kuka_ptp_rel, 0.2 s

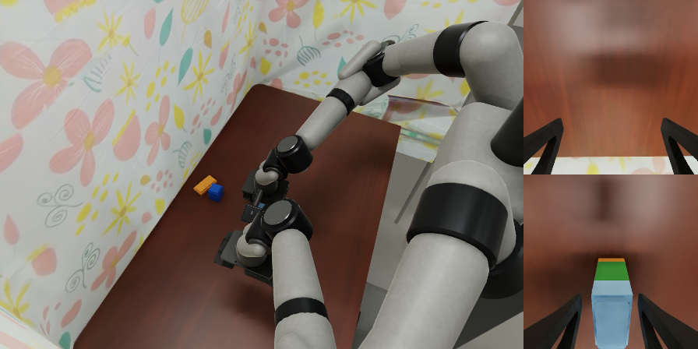R joints -47 28 -76 -107 -14 66 -58, 373 -27 64, 0 0 -100, 100 7 0, 51. L joints -55 73 -75 -141 -6 59 -58, 302 189 170, -1 1 -100, -100 -2 1, 89. Camera 155 460 930, 25 -53 -81, -91 -43 0

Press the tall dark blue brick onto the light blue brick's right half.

R: PTP_REL {A1 -1.59, A2 0.69, A3 0.05, A4 -1.62, A5 0.52, A6 0.83, A7 -0.95}
R: GRIP(52.8)
